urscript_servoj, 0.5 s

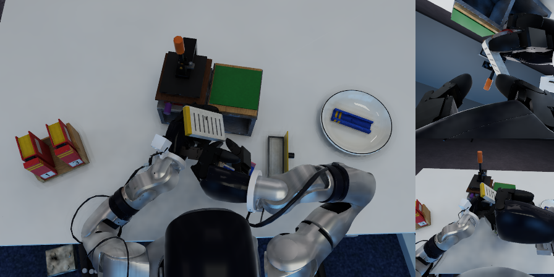R joints -65 -60 18 -51 -41 -42 35, 220 -25 234, 95 6 -30, -19 89 -41, 30, tips -13 65 129, -14 103 127, -49 43 59. L joints -24 30 -37 -31 -66 16 43, 283 -22 181, 8 -91 41, 100 8 -4, 64, tips 13 45 128, 13 119 136, 46 40 57. Camera 1 0 849, 36 -1 -93, -2 -100 0
servoj([-1.1275, -1.0391, 0.3067, -0.8844, -0.7100, -0.7400, 0.6040]) # right
rq_move(176) # right
set_thumb([-0.013, 0.065, 0.129]) # right
set_index([-0.014, 0.103, 0.127]) # right
set_middle([-0.049, 0.043, 0.059]) # right
servoj([-0.4161, 0.5236, -0.6387, -0.5395, -1.1493, 0.2725, 0.7519]) # left
rq_move(87) # left
set_thumb([0.013, 0.045, 0.128]) # left
set_index([0.013, 0.119, 0.136]) # left
set_middle([0.046, 0.040, 0.057]) # left

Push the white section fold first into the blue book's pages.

servoj([-1.3971, -0.8685, 0.5829, -0.8714, -0.8365, -0.9069, 0.7408]) # right
rq_move(160) # right
servoj([-0.4200, 0.5207, -0.6397, -0.5480, -1.1385, 0.2701, 0.7569]) # left
rq_move(200) # left
set_index([0.013, 0.120, 0.136]) # left
